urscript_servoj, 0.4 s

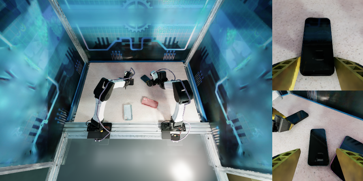R joints 12 110 55 15 -23 -18, 453 -143 63, 61 53 -59, 65 -76 -1, 85. L joints -30 124 77 -7 -19 -22, 469 89 16, 64 0 -77, -4 -100 -4, 74. Camera -191 -5 972, 50 1 -87, 0 -100 -1
servoj([0.2147, 1.9215, 0.9672, 0.2542, -0.3982, -0.3081]) # right
rq_move(22) # right
servoj([-0.5310, 2.1683, 1.3422, -0.1250, -0.3307, -0.3829]) # left
rq_move(52) # left

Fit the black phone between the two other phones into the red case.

servoj([0.2157, 1.9237, 0.9694, 0.2443, -0.3966, -0.3073]) # right
servoj([-0.5044, 2.2006, 1.3797, -0.1685, -0.3036, -0.3854]) # left
rq_move(166) # left
